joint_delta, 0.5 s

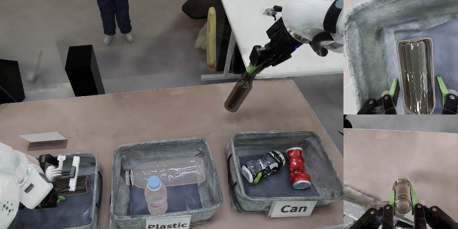R joints 8 2 -7 -111 27 126 -19, 631 -330 231, 26 36 -90, 19 -93 -31, 29. L joints -34 -13 20 -161 -10 167 89, 428 282 29, 27 -19 -95, -96 2 -27, 65. Camera 35 13 748, 65 -9 -75, -14 -99 0

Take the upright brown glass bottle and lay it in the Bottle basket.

R519451519434631506502472 L555415454496564420443499
